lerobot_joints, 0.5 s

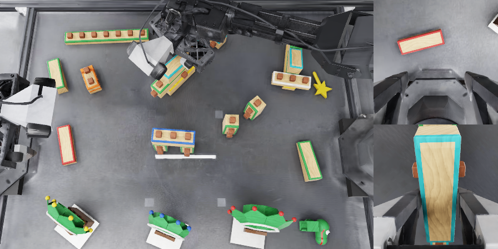R joints -24 37 -25 -2 78 -71, 217 11 91, 0 -1 -100, 67 74 -1, 31. L joints -1 -39 40 0 81 0, -1 276 213, -1 -13 -99, -100 0 1, 56. Camera -156 -1 806, 29 0 -96, 0 -100 0
{"right_j1.pos": -24.2, "right_j2.pos": 36.8, "right_j3.pos": -25.1, "right_j4.pos": -1.7, "right_j5.pos": 78.5, "right_j6.pos": -71.5, "right_grip.pos": 55, "left_j1.pos": -0.6, "left_j2.pos": -38.9, "left_j3.pos": 40.3, "left_j4.pos": -0.1, "left_j5.pos": 80.6, "left_j6.pos": 0.2, "left_grip.pos": 99}

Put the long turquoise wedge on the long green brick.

{"right_j1.pos": -24.1, "right_j2.pos": 37.2, "right_j3.pos": -24.2, "right_j4.pos": -1.8, "right_j5.pos": 77.4, "right_j6.pos": -71.3, "right_grip.pos": 0, "left_j1.pos": -0.6, "left_j2.pos": -38.9, "left_j3.pos": 40.3, "left_j4.pos": -0.1, "left_j5.pos": 80.6, "left_j6.pos": 0.2, "left_grip.pos": 100}
